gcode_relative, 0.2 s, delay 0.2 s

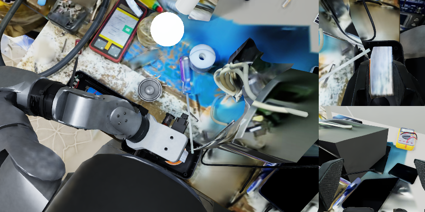R 170 -281 200, 90 35 -26, 37 -93 3, 82. L 136 -12 74, 2 -71 -71, -100 -3 0, 22. Camera 102 9 734, 15 8 -99, 48 -88 0

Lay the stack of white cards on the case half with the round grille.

T2 G91 G1 X-1.1 Y1.5 Z-2.9 A0.2 B0.6 C0.1 S34.9
